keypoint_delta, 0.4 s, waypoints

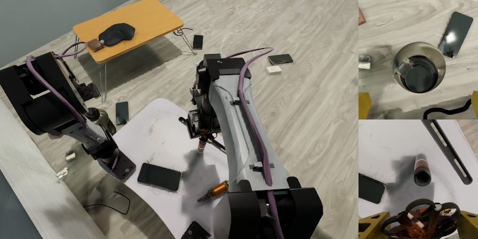R 81 488 235, 1 100 -1, 97 0 24, 59. L -398 613 433, -17 96 24, 83 1 55, 93. Camera 914, 0 87 50, 100 0 0

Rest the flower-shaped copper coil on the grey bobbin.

R487530516565500493487493474 L500500500503500503496500498
